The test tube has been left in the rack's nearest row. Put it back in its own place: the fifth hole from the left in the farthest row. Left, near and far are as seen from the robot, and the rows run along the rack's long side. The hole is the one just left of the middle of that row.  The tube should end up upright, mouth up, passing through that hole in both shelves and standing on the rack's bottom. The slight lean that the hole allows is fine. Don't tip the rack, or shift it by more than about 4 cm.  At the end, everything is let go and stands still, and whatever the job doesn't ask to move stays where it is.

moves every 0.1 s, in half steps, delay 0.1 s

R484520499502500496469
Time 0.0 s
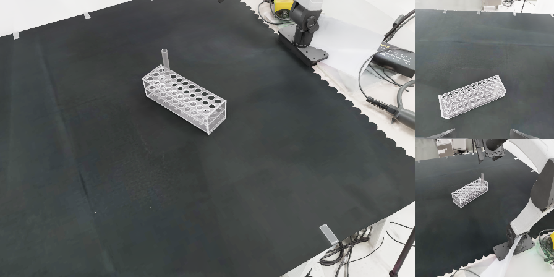C551 R499616459433565464452500588073

R468540498504498492469
R450562495507498486481
R440582495511496483500
R442584493511494481500
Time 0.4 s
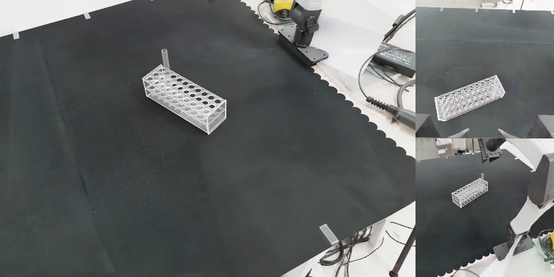C551 R494620459435567465453500588042

R444580493511494483500
R444574493509494484500
R442566493507494486500
R442560493507492488500
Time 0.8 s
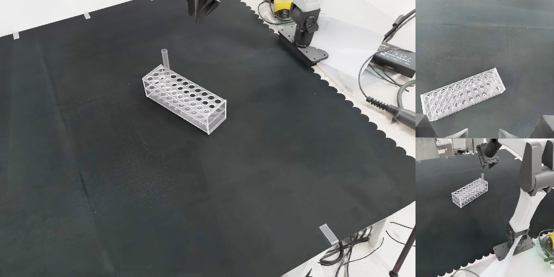C551 R485635458444577469452500588042

R446556493507492490500
R452550493507494490500
R462546496504494492500
R472532499502496494500
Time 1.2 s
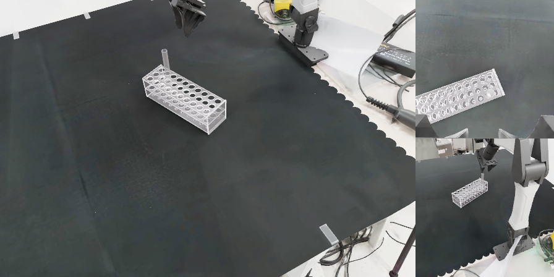C551 R478642457449581471451500587042

R478530501502496494500
R478524499502496494500
R480526497502496494500
R484528499504496494500
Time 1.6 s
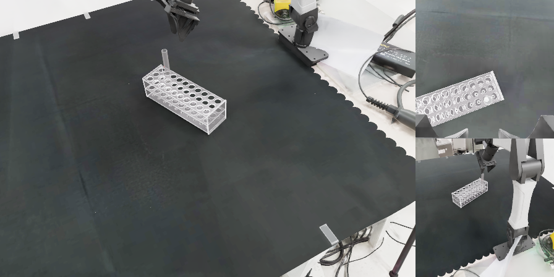C551 R474646457450582471450500587042

R488530501504496492500
R486528501504498494500
R486526501502498494500
R490524503502498494500
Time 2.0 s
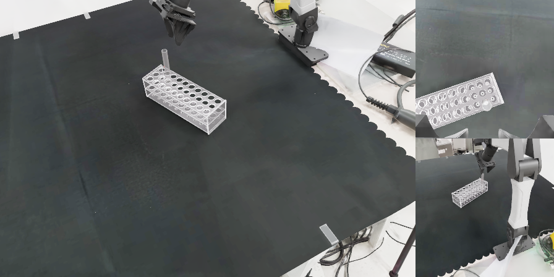C551 R472648456452583471449500586042

R492520504502498494500
R496516504
R498514504
R500516504
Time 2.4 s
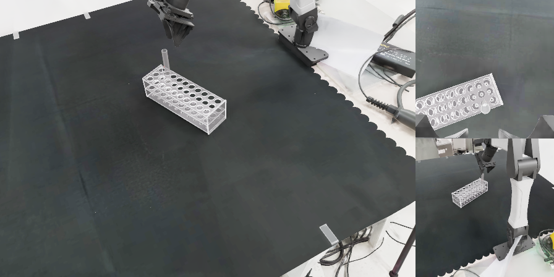C551 R471649457452583472449500586042

R500516504
R502514502
R502510502
R504504500
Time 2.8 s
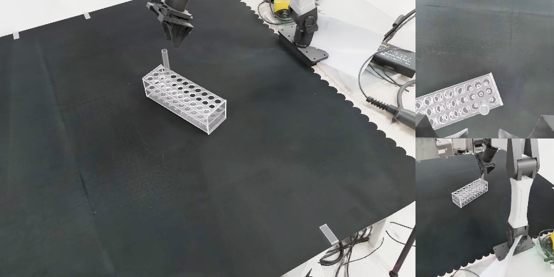C551 R471651457453584472449500586042

hold
R504500502
hold
hold
